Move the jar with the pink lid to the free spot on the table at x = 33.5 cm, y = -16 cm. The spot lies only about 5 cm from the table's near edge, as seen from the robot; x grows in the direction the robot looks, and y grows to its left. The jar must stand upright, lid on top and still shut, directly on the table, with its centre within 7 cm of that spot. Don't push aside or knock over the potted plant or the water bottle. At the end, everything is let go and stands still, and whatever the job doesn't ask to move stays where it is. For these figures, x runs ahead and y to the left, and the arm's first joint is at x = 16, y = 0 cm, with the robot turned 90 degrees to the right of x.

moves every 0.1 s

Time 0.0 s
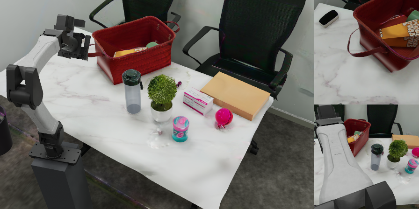C544 R416727554515566573597503478074

R506503491501500499500
R513506482501501497500
R519511470502501497500
R523520463
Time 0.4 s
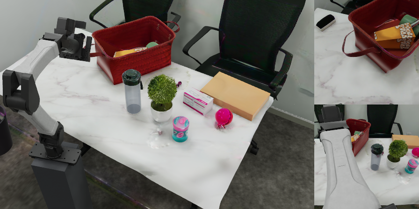C544 R421726549519562576597501475074

R523524463499499499500
R521525465499497500500
R520525466500496500500
R519524467501496501500
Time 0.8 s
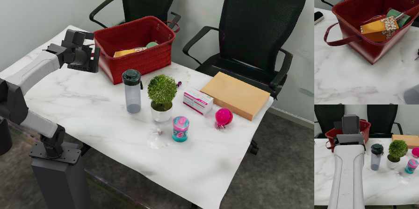C544 R431730537523560577596500472074

R519523468501495501500
R518523469501495501500
R518523470502494501500
R517524471502493501500
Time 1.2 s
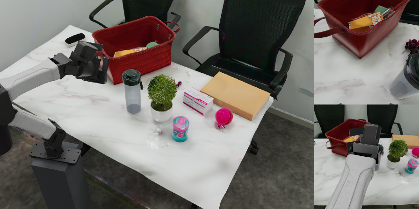C544 R441734526525557578595500469074

R517524472502493501500
R517523473502493501500
R518525474502493502500
R519527475503493502500
